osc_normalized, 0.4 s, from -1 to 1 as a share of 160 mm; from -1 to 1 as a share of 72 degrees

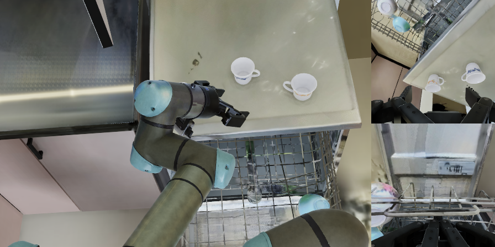R 449 -30 -866, 44 0 -90, -1 100 -1, 0. L 693 18 -434, 37 -54 -75, 80 60 -4, 88. Camera -1 10 713, 49 10 -87, -1 -99 -12

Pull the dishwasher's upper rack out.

[-0.195, -0.004, 0.008, 0.002, 0.000, 0.000, 1.00, 0.462, -0.513, -0.238, -0.021, -0.028, -0.169, -1.00]
